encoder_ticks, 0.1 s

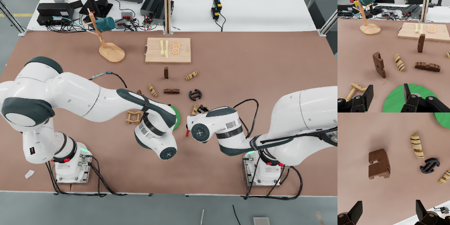R joints 59 -20 26 -156 -33 117 -32, 170 -239 198, 57 -32 -76, 65 74 18, 89. L joints -70 16 -23 -126 60 101 -142, 193 67 182, 80 23 -56, 26 -96 -2, 54. Camera -281 -27 1123, 44 2 -90, 2 -100 -1
2715,1820,2343,273,1668,3379,1687,89,1248,2226,1790,609,2732,3198,429,54

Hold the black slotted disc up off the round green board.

2689,1788,2304,260,1691,3428,1750,89,1241,2193,1780,593,2721,3186,439,55
